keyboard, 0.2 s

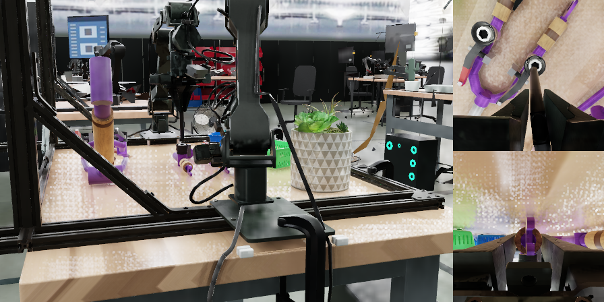R -13 250 1234, -30 51 80, -93 0 -36, 26. L -118 107 1271, 1 100 -2, -67 -1 -74, 11. Camera 269, 0 17 98, 100 0 0

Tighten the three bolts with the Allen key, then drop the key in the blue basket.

R> x26 L> f4 s2 e3 x11
